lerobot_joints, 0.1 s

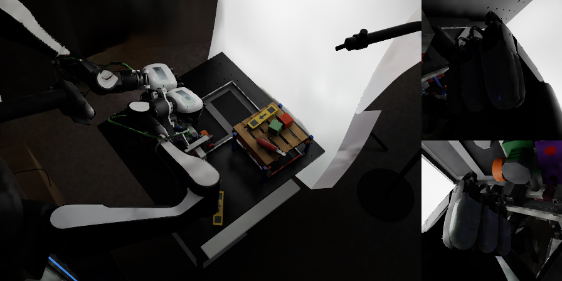R joints -17 -98 57 -77 -72 36, 408 62 63, 2 53 -85, -100 9 3, 85, tips 32 126 72, 34 15 80, 23 74 6, 39 72 -7, 54 70 -20. L joints 37 -56 45 106 42 -57, 414 132 46, -5 -59 -81, 100 -10 1, 24, tips 36 -99 73, 36 -48 76, 19 -74 13, 34 -73 -1, 48 -73 -14. Camera 27 -540 1142, 33 39 -86, 76 -65 0
{"right_j1.pos": -17.2, "right_j2.pos": -98.1, "right_j3.pos": 57.4, "right_j4.pos": -77.3, "right_j5.pos": -71.5, "right_j6.pos": 36.2, "right_grip.pos": 90, "right_thumb_x.pos": 32.2, "right_thumb_y.pos": 126.1, "right_thumb_z.pos": 72.0, "right_index_x.pos": 34.3, "right_index_y.pos": 14.7, "right_index_z.pos": 79.8, "right_middle_x.pos": 23.1, "right_middle_y.pos": 74.3, "right_middle_z.pos": 5.9, "right_ring_x.pos": 38.7, "right_ring_y.pos": 72.3, "right_ring_z.pos": -6.8, "right_little_x.pos": 54.2, "right_little_y.pos": 70.4, "right_little_z.pos": -19.5, "left_j1.pos": 37.1, "left_j2.pos": -55.9, "left_j3.pos": 44.7, "left_j4.pos": 105.6, "left_j5.pos": 41.5, "left_j6.pos": -57.3, "left_grip.pos": 25, "left_thumb_x.pos": 36.0, "left_thumb_y.pos": -98.5, "left_thumb_z.pos": 73.4, "left_index_x.pos": 35.6, "left_index_y.pos": -48.3, "left_index_z.pos": 76.0, "left_middle_x.pos": 19.3, "left_middle_y.pos": -73.6, "left_middle_z.pos": 13.4, "left_ring_x.pos": 34.1, "left_ring_y.pos": -73.3, "left_ring_z.pos": -0.5, "left_little_x.pos": 48.4, "left_little_y.pos": -72.9, "left_little_z.pos": -14.4}

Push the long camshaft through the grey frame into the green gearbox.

{"right_j1.pos": -17.2, "right_j2.pos": -98.1, "right_j3.pos": 57.4, "right_j4.pos": -77.3, "right_j5.pos": -71.5, "right_j6.pos": 36.2, "right_grip.pos": 96, "right_thumb_x.pos": 32.2, "right_thumb_y.pos": 125.9, "right_thumb_z.pos": 72.1, "right_index_x.pos": 34.3, "right_index_y.pos": 14.8, "right_index_z.pos": 79.8, "right_middle_x.pos": 23.1, "right_middle_y.pos": 74.3, "right_middle_z.pos": 5.8, "right_ring_x.pos": 38.7, "right_ring_y.pos": 72.3, "right_ring_z.pos": -6.9, "right_little_x.pos": 54.2, "right_little_y.pos": 70.4, "right_little_z.pos": -19.5, "left_j1.pos": 37.7, "left_j2.pos": -55.3, "left_j3.pos": 44.8, "left_j4.pos": 106.0, "left_j5.pos": 42.0, "left_j6.pos": -56.9, "left_grip.pos": 39, "left_thumb_x.pos": 35.7, "left_thumb_y.pos": -101.4, "left_thumb_z.pos": 74.1, "left_index_x.pos": 35.6, "left_index_y.pos": -46.7, "left_index_z.pos": 76.5, "left_middle_x.pos": 19.3, "left_middle_y.pos": -73.6, "left_middle_z.pos": 13.4, "left_ring_x.pos": 34.0, "left_ring_y.pos": -73.3, "left_ring_z.pos": -0.6, "left_little_x.pos": 48.4, "left_little_y.pos": -72.9, "left_little_z.pos": -14.4}
